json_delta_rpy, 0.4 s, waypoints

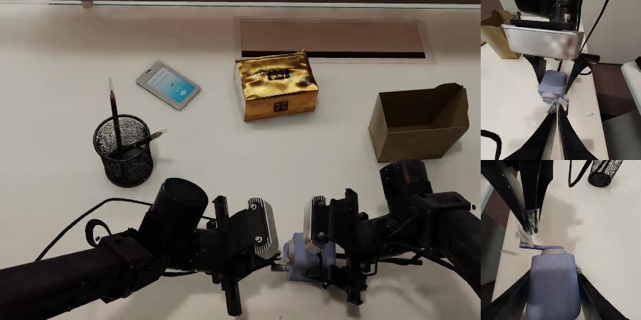R 337 -114 54, 0 72 -69, 100 -3 -3, 57. L 313 -53 94, 15 -86 -49, -98 -19 2, 5. Camera 27 4 866, 50 0 -87, 5 -100 3

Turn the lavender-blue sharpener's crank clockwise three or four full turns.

{"right": {"position": {"x": -0.1, "y": 0.5, "z": 0.0}, "rotation": {"roll": -0.7, "pitch": -0.3, "yaw": -0.4}, "grip": 0.51}, "left": {"position": {"x": -21.1, "y": -2.7, "z": -39.9}, "rotation": {"roll": -0.5, "pitch": -0.4, "yaw": 1.8}, "grip": 0.05}}
